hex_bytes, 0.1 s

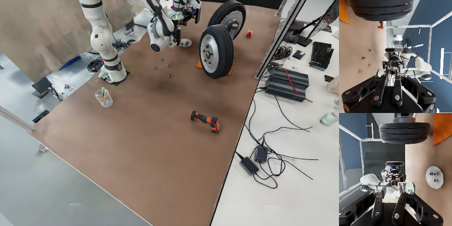R 56 604 1243, 47 1 88, -1 100 0, 46. L 82 602 1281, -47 0 -88, 0 -100 0, 21. Camera 863, -2 83 56, 100 2 0

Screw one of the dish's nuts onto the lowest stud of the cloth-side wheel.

7FE80381F8008008007A2800800800800800800FFF
